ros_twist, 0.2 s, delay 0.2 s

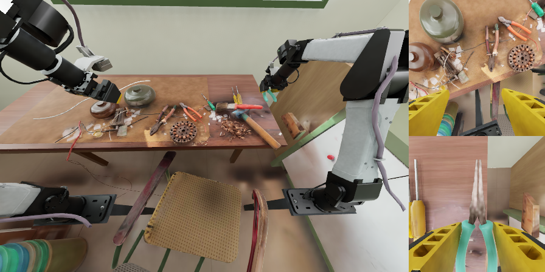R 542 -381 68, 36 1 -93, 1 -100 -1, 48. L 312 315 206, 33 -15 -93, -33 -94 3, 85. Camera -22 -3 459, 56 -3 -83, -3 -100 1

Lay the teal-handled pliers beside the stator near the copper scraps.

right_twist: {linear: {x: -0.079, y: 0.136, z: 0.038}, angular: {x: 0.03, y: -0.03, z: 0.04}}
right_gripper: {position: 0.004}
left_twist: {linear: {x: 0.000, y: 0.000, z: 0.000}, angular: {x: 0.00, y: 0.00, z: 0.00}}
left_gripper: {position: 0.085}
